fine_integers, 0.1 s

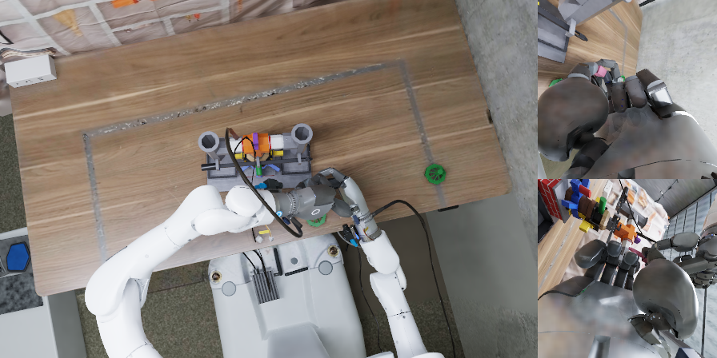R 440 -128 239, 35 92 20, -93 32 15, 10, tips -43 -149 235, -42 -166 233, -11 -127 172, 11 -127 167, 23 -134 139. L 440 -127 260, 74 -29 -61, -32 -94 6, 12, tips -67 153 217, -68 175 219, -32 148 127, -13 151 125, 2 166 111. Camera 290 20 1384, 16 -3 -99, -21 -98 0
43973,-12829,23894,-7378,12697,11302,950,-4259,-14891,23493,-4152,-16568,23326,-1075,-12721,17247,1071,-12661,16669,2283,-13390,13942,44016,-12720,25997,26250,-4002,12725,1203,-6672,15295,21697,-6755,17492,21901,-3200,14792,12739,-1306,15067,12542,193,16576,11126

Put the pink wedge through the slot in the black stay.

43967,-12827,23886,-7329,12635,11338,1965,-4524,-14512,23676,-4328,-17011,23530,-1075,-12721,17246,1071,-12661,16669,2283,-13390,13941,44029,-12735,26016,26235,-3981,12752,0,-6672,15295,21697,-6752,17488,21900,-3200,14792,12738,-1308,15074,12531,192,16578,11125
